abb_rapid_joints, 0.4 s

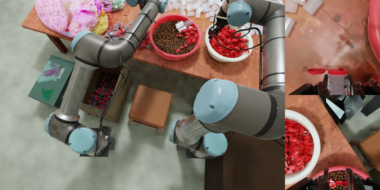R joints 73 -85 92 -97 -90 -57, 544 -334 283, 0 0 -100, -64 77 0, 36. L joints 64 -28 33 -98 -91 218, 845 28 84, 4 -5 -100, -90 -43 -1, 37. Camera -27 38 999, 31 0 -95, 2 -100 1
T_ROB_R: MoveAbsJ [73.0,-84.5,91.6,-96.9,-90.3,-56.5], vmax, fine, tool0;
T_ROB_R: g_MoveTo 36.3;
T_ROB_L: MoveAbsJ [63.5,-28.4,32.8,-97.7,-91.4,218.1], vmax, fine, tool0;
T_ROB_L: g_MoveTo 37.1;

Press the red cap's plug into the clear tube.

T_ROB_R: g_MoveTo 36.2;
T_ROB_L: MoveAbsJ [63.2,-20.6,25.1,-93.1,-88.2,219.5], vmax, fine, tool0;
T_ROB_L: g_MoveTo 0.4;
